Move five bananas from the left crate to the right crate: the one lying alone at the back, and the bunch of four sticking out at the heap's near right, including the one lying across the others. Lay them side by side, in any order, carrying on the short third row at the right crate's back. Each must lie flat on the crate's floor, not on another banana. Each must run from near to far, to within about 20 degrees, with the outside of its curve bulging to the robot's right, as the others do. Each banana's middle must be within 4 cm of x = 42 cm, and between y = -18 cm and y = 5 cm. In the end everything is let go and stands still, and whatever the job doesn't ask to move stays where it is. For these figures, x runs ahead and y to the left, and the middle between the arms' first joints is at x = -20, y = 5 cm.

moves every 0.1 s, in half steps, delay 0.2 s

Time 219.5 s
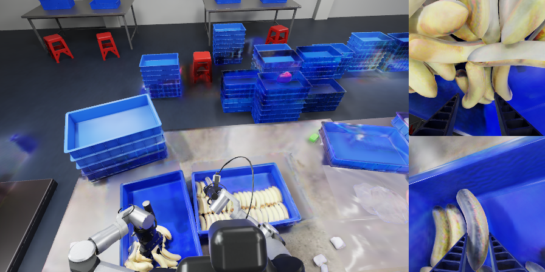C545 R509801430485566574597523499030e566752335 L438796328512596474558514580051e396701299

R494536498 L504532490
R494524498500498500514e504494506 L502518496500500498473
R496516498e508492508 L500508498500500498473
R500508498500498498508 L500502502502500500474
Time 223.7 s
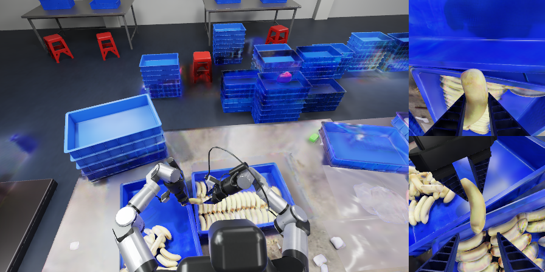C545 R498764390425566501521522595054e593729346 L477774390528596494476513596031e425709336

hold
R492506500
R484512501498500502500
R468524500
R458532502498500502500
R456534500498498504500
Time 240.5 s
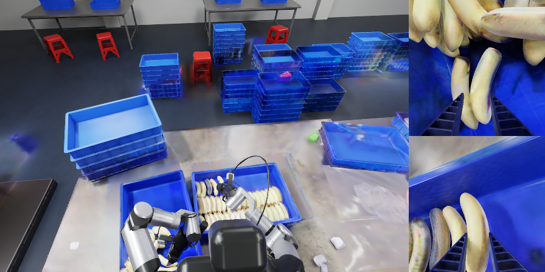C545 R527804434483565574596528498032e581753333 L450807323449581470516542589039e431710339

R502524496498498498514 L502512496
R500518496 L500506500
R500510496498500500507 L502504502502500500478
R500506496 L502502502502500500479
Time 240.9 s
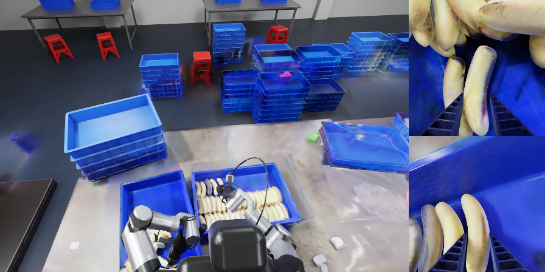C545 R527808435483565574596527499038e579753333 L449811322449581470515543589039e430716338

R500504496 L502502506502500500482
R500504498 L502502506502500500483
R500504498 L502502506502500498483
R500504496 L502502506
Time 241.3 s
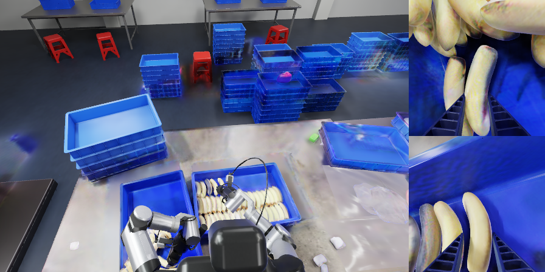C545 R528809435483565574596527498042e579753333 L449811321449580470515543589032e430716338

L502502504
L502502504
L502502506
L502502506
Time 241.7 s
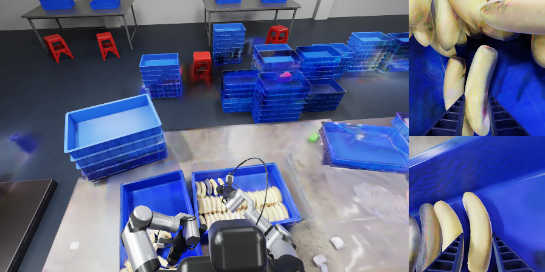C545 R527809434483565574596527498042e579753333 L449811321449580470515543589032e430716338

L502502504
L502502504
L502502506
L502502506
L502502504
L502502504
L502502506
L502502506
L502502504
L502502504
R502490500 L508494506
R506482500 L512484509
R514458503502496500500 L523462515
R520438501502494500500 L529444517
R518414495502482500504 L529422529502512500490
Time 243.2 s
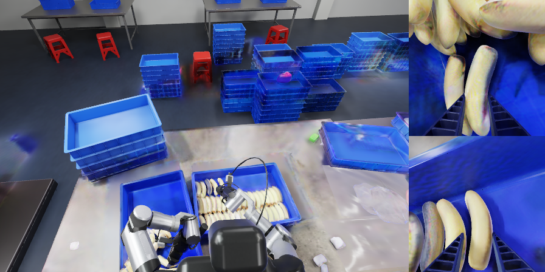C545 R527807433482566573596528499042e581753333 L451809322449581470515543589032e430714338

R513398487502470500500 L522406537502522500490
R507398482504464500507 L514408551502536500490
R493410476504458500505 L505416558502546500490e530418507
R486432469504456498500 L506432572502558500490e536418506
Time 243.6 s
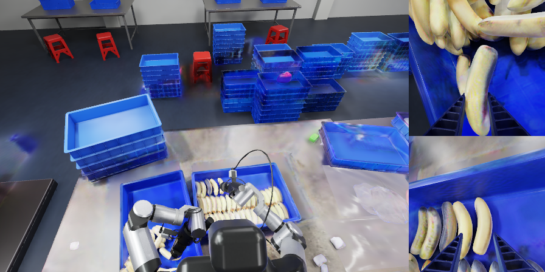C545 R530791430469566568595528515046e592747334 L455793328446581476525543587032e434705341

R480444469504458498500 L506446588504570500490
R470460464504460498500e514484505 L511464595502576502490
R468466464504460498500e504490504 L519474599502578502490
R464474462502460500500 L523480599502578500490e510458493
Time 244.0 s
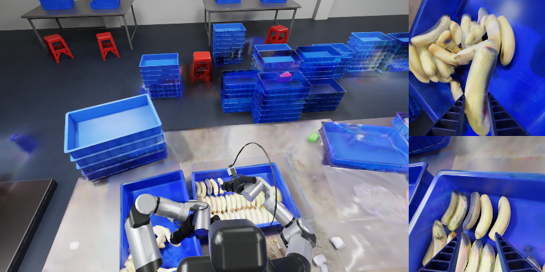C545 R525779422449566556585526546049e600740336 L457780344442581503562542566032e439692341

R466474464502462500500 L523482597502578500490e493460488
R470474466502462500500 L521480595502578502490
R468474466504462498500 L524484585500578502490
R468474466504462498500 L528486571502578500490
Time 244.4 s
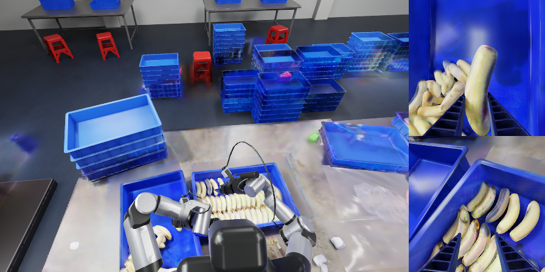C545 R516774412435566538566525570049e600738338 L462777365453581536589542519032e439686340

R460474460502460500500 L533490560502578500490e429510468
R460478460500462500500 L536494542500574500490e428520466
R462480462502464500500 L539498530498570498490
R462478462502462500505 L541496530500572498490
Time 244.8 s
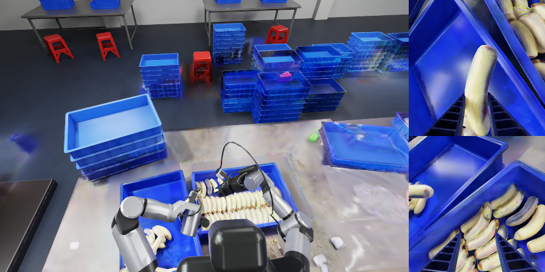C545 R510770404427566519543523587049e596734342 L468774380481580557583543466032e428685334

R460478460500460498505 L538498532500574498490
R464478466500466498500 L531500528500564500490e454516466
R467482470502470500500 L523496527502552500490e467518476
R477488481502478500500 L519496517500532498490
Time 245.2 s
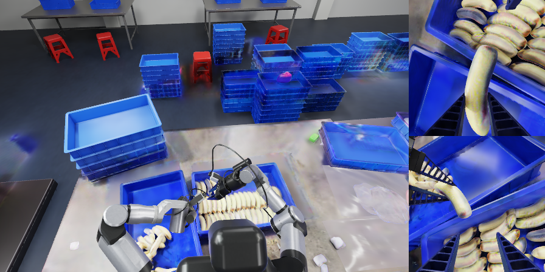C545 R502766395425566498517522596054e589730346 L477774386514581557553543426032e417685326

R485492487500488500500 L509494514500516498490
R492494494 L504496506500508498490
R494498498 L498496506
R496498500
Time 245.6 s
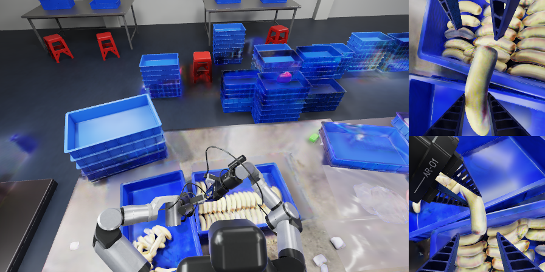C545 R499764392426567488504522598054e584728349 L481774389527581552535542416032e413687324

R496498500
R496498500
R496498500
hold
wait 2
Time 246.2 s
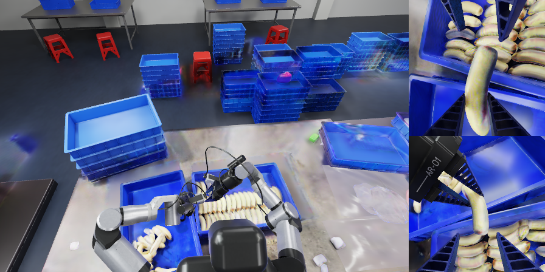C545 R498763391426566488504522598054e583728349 L480774389528580553535542417032e413687323

R492506502500498500500
R484514501502496500500
R470530499502492502500
R460540498502490502500
R462540498500494502500
R466534498500496502500
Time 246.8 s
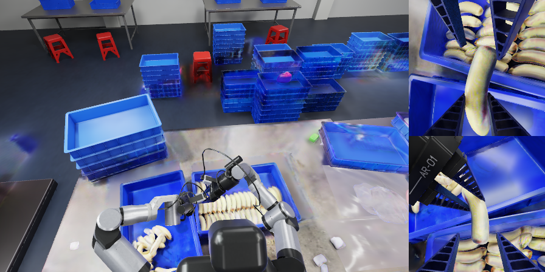C545 R493768391426566485498520598054e579728349 L481773389528580553535543417032e413687323

R478522499500498500476
R488512499500500500476
R498504502502500500470
R500504500500500500482
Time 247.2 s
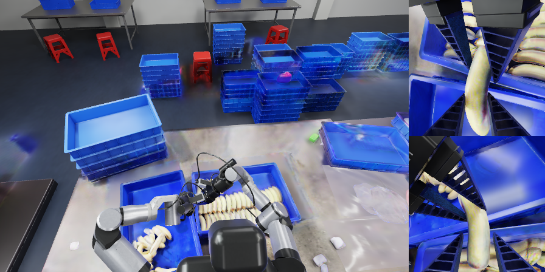C545 R487773391426565483495520598038e573730349 L481773389528580553535543417032e413687323

R500504500500500498484
R500502500500500498484
R502502500500500500484
L500498500500500500514
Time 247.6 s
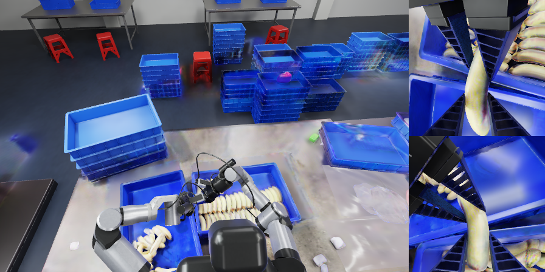C545 R487773391426565483495520598031e572730349 L480774389528580553535542417032e413687323

L498498500500500500509
R508502504 L482494493500500500516e483506483
R514500505 L469492484500500500509e472504469
R537500516500506500490 L451492476500490500507
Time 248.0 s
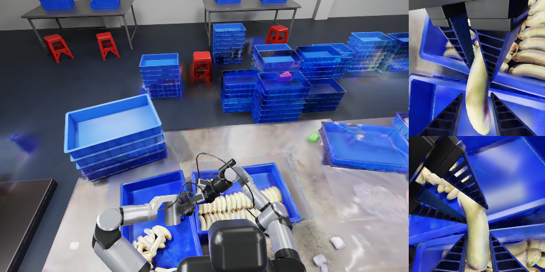C545 R487774391426565483495520598031e573730349 L480773389528580553535543416043e412687322

R559498527500512500490 L443490469500482500500
R578504542500530500490 L451494472500462502500
R588506550500546500490 L463498476500444502500
R593514561500562500490 L481502477500434500495
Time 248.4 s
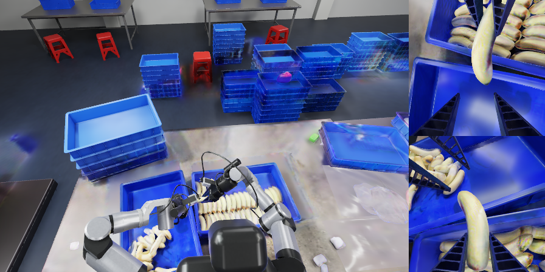C545 R495775394425565488502520598031e579731348 L470771385521580556545543422050e407687317

R587514564500574502490e583546444 L483504481502426502495
R587516562500576500490e569544443 L489500485502426502494e568534577
R585512562502578500490 L487500485502424502500e571536570
R587512562502578500490 L485504485502424500494
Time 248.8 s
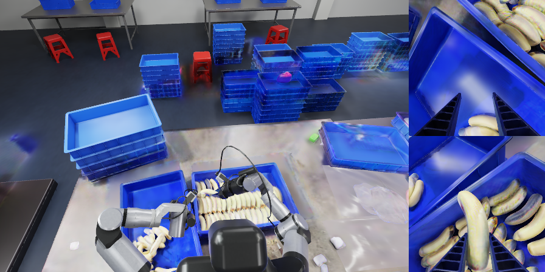C545 R513778407429566524548522585031e596739339 L465771381490580560578543455046e416689326

R585512558502576500490 L485504485502424502500
R579520558502574500490 L483500483502422502494
R567528553500572500490 L483502475502420500500e565502529
R538546540498564502490 L478506455502420502500e551496521
